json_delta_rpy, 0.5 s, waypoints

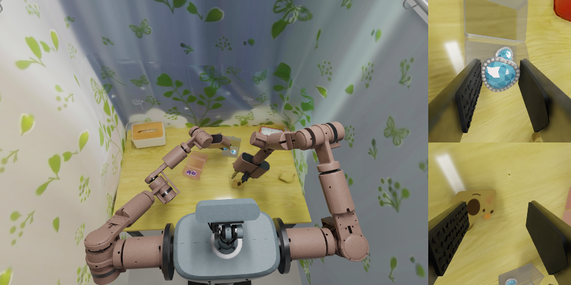R 393 -114 98, -2 37 -93, 29 89 35, 52. L 594 -62 85, 24 -49 -84, -24 -87 44, 33. Camera -145 39 1278, 55 -3 -84, -5 -100 0

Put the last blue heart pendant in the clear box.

{"right": {"position": {"x": -0.1, "y": 0.1, "z": 0.0}}, "left": {"position": {"x": 16.6, "y": -32.7, "z": -5.5}, "rotation": {"roll": -3.2, "pitch": -1.1, "yaw": 0.9}, "grip": 0.32}}
